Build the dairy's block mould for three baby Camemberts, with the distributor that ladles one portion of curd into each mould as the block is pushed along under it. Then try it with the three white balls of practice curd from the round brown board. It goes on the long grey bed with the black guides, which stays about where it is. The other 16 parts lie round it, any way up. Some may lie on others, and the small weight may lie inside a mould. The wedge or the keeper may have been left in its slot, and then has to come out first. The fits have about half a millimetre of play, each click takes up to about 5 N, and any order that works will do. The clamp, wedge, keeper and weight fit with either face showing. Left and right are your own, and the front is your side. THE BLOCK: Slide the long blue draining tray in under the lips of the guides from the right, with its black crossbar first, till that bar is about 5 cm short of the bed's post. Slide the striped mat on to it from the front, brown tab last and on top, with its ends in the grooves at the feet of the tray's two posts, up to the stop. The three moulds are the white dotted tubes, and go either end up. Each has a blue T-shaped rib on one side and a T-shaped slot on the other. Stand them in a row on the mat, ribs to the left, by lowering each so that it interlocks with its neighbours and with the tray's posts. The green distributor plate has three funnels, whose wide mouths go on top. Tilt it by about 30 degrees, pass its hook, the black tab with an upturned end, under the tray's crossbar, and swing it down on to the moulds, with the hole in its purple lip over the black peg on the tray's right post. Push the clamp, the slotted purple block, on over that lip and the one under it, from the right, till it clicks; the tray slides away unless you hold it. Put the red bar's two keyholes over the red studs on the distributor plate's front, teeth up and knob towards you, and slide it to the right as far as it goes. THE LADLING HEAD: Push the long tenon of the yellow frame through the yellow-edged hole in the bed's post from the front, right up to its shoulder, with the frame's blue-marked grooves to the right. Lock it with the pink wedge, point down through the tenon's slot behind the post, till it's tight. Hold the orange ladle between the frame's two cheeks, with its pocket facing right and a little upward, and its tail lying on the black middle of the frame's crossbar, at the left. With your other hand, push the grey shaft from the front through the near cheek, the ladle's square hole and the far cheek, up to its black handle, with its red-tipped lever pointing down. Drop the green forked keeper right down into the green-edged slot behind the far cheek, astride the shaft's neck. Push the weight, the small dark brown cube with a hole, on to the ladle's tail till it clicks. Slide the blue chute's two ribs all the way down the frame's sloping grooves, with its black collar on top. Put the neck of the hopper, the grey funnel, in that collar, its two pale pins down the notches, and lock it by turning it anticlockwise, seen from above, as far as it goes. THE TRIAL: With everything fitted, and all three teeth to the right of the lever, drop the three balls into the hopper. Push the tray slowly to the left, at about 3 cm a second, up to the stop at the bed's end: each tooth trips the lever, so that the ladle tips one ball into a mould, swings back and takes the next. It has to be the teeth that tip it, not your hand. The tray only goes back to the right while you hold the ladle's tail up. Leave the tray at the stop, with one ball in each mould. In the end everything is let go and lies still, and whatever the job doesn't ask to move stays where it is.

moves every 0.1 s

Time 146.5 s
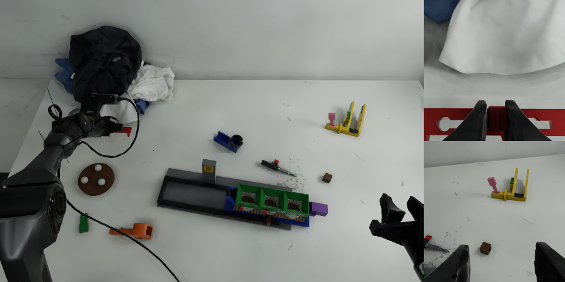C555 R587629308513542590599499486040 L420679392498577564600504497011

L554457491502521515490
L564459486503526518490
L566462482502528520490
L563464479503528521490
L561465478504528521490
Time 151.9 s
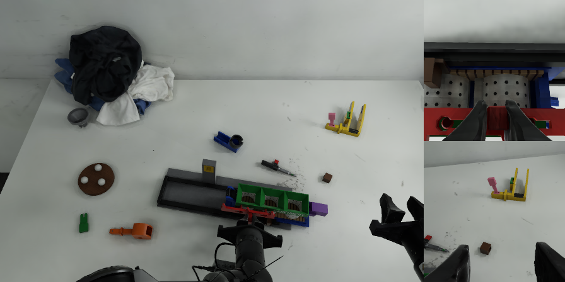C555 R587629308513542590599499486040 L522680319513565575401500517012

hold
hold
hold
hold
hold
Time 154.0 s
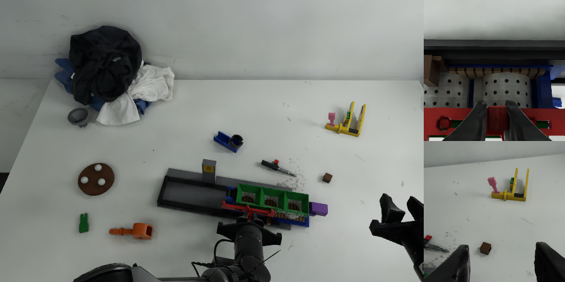C555 R587629308513542590599499486040 L523680320514566574402501518012

L502501506
L502501506
L502501505
L502502504
L502502503
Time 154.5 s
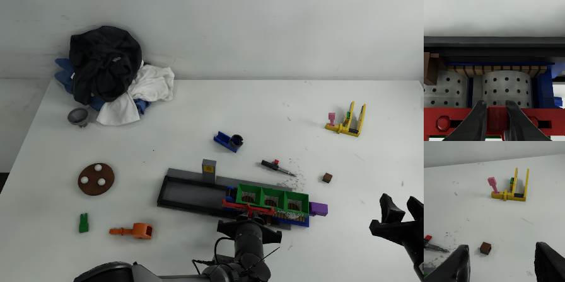C555 R587629308513542590599499486040 L523680321514566574402501518012

L502502503
L501501502
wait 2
L500501499
L500500498
L499500498
hold
L499500499
hold
L500500499
L501500499
L502500499
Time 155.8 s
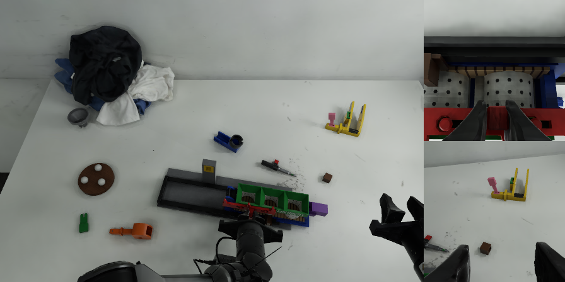C555 R587629308513542590599499486040 L523680322514566574402500518012

L503500499
L504499498
L505499498
L506499498
L506500498
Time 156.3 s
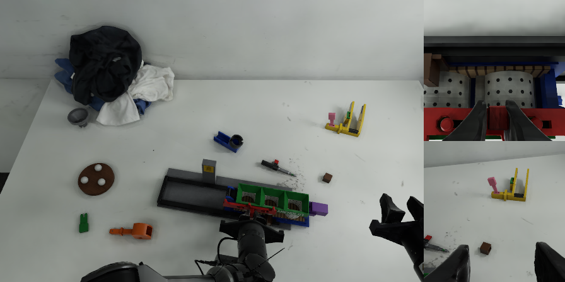C555 R587629308513542590599499486040 L524680322512565575401499517012

L507500498
L500500500500500500490
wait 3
L500500500
L499500500499500499490
hold
L499500500
L499500499499500498490
hold
hold
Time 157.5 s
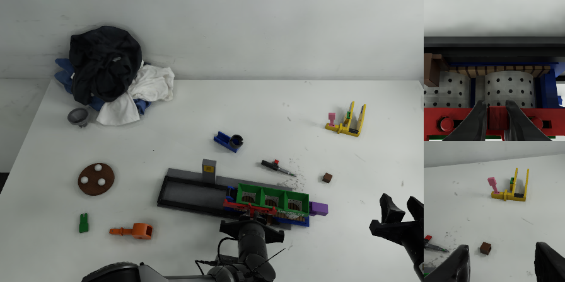C555 R587629308513542590599499486040 L524680322512565575401499517012

L500500500500500500490
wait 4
L500499501500500499490
L500499501
L499499501
L499498501
L499498501
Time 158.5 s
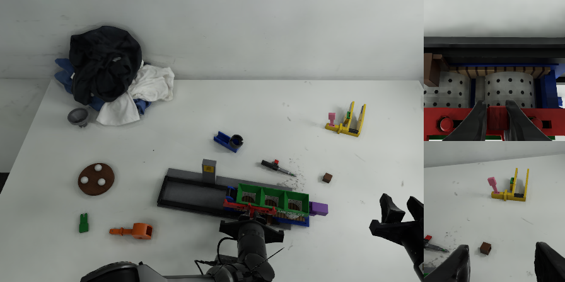C555 R587629308513541590599499486040 L524680322513566574401500517012

L499498501
L498498501
L499498500
L501499499
L502499499
L502500499
L504500499
L505500499
L505499499
L506499500
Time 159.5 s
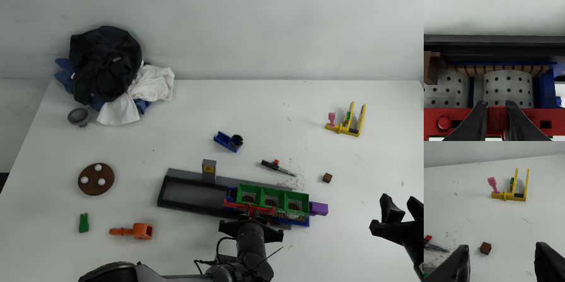C555 R587629308513541590599499486040 L523680322513566574401500517012

L507500500
L508500499
L500500500
hold
hold
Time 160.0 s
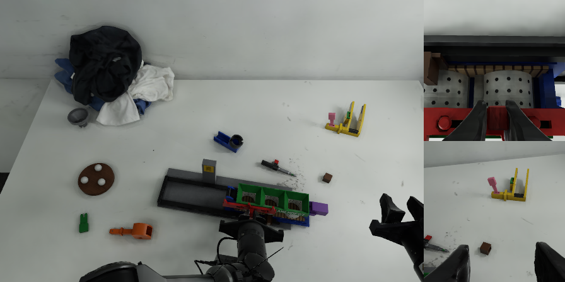C555 R587629308513541590599499486040 L523680322513566574401500516012

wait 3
L501500501
L500500501499500499490
L500500501
L502501499
L502501498500501500490
L503501498
L502501499
L503501499
L504500499
L505500499
L507500499
L508500499
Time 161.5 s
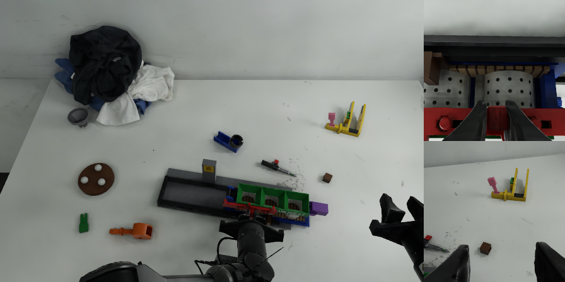C555 R587629308513541590599499486040 L524680322513566574401501517012

L509499498
L509500498
L507500498
L507500498
L507499498
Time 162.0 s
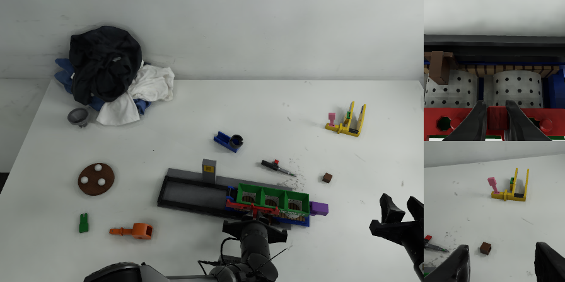C555 R587629308513541590599499486040 L526680321513566574401501517012

L506499499
L505500499
L504500499
L504500499
L504500499
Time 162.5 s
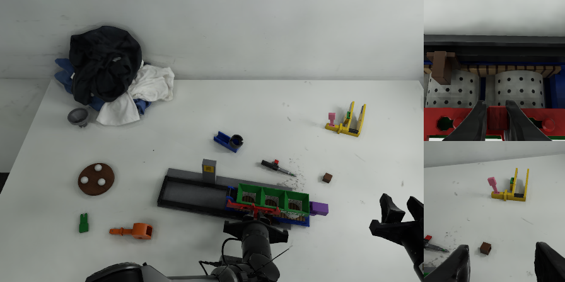C555 R587629308513541590599499486040 L526680321513566574401501516012

L504500499
L500500500
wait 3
L499501500500500500490
L498501500
L498501500
L498501500
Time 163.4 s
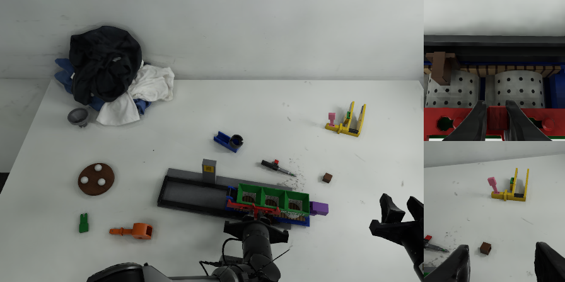C555 R587629308513541590599499486040 L526680321512565575401500516012

L498501500500499501514
L498501500500499501513
L498500500500499501510
hold
hold
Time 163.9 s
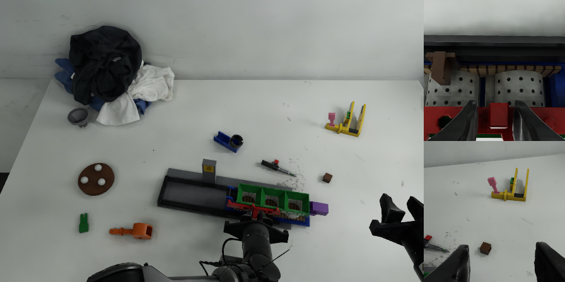C555 R587629308513541590599499486040 L526680321512565575401500516023

hold
hold
hold
hold
hold
hold
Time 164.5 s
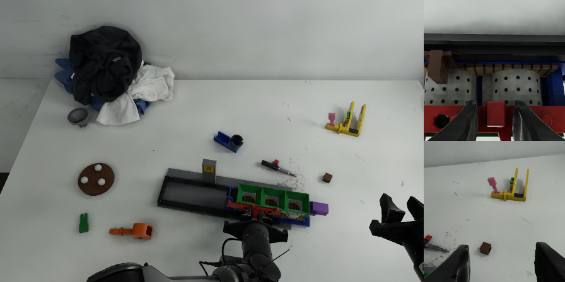C555 R587629308513541590599499486040 L526680321511565575401500515023

hold
R499504505497498498500 L500495494
R497508510493497497500 L499489488
R494513520489494496500 L495479482500499498500
R491514527486492495500 L492470480499497495500
R485519543483488494500 L486461495498491487500
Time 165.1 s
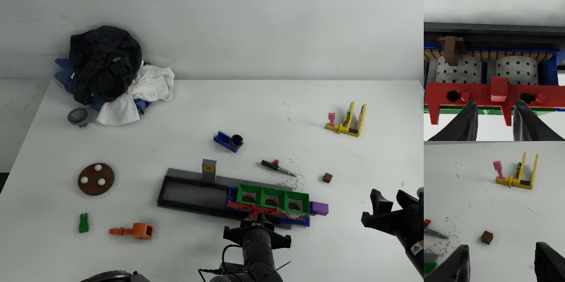C555 R585634315509552585600494493040 L525673316513565575401503514023

R480523555481485493500 L481455511496486480500
R477527564484484494500 L478451522496482475506
R476528569489484496500 L475448528496480471506
R478527572496488498500 L477447527496481469500
R481525574501491499500 L479444526497482468500
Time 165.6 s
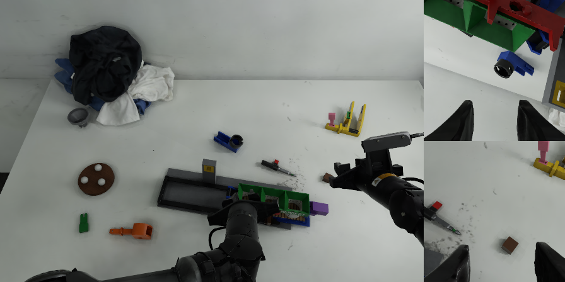C555 R577648341497569572598489514040 L516653324515564576407535489029

R487524575507496499500 L479443525498482467500
R492524576511498498500 L478443525499483467500
R499525576515503498500 L476444524499483467500
R505525576518507497500 L474444523499483467500
R514525570522512496500 L471445521500483466500
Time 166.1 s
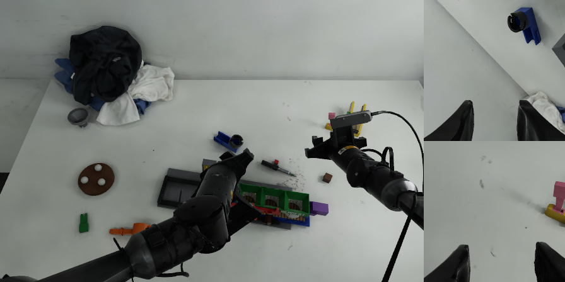C555 R574661367498560580598485514040 L507634333519559579430565469029

R521525564524515494500 L469445519500483466500
R528524550525517492500 L465446517501484466500
R530522539525518490500 L463447515501484466500
R527517525522516490500 L461450512501484466500
R524512516519514491500 L459452510502484466500
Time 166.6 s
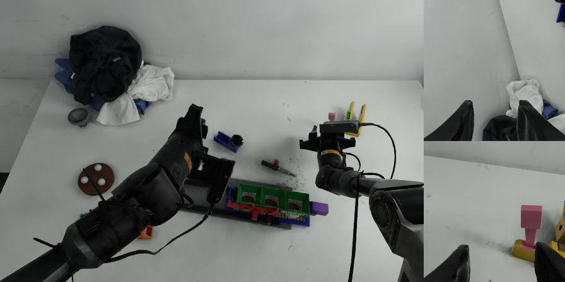C555 R585675386524531592595474484040 L491613340521550584477586455029

R519507509516511492500 L456456506502484466500
R516505507513509493500 L455458503502484466500
R514502509509507495500 L453464498502483466500
R513500512506505497500 L452470495502483466500
R509498509504503498500 L451478491501483467500
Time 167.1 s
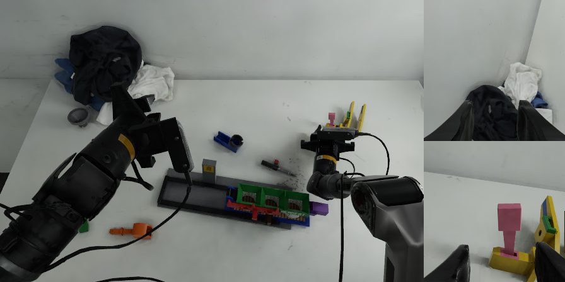C555 R589679390534517593591470472040 L471600341518540590526586457029

R505498506502502498500 L450483488501483467500
R505498503 L451491483501483467500
R505498502 L452497480501483467500
R504498501 L454506476501482468500
R504498501 L455513474501482468500
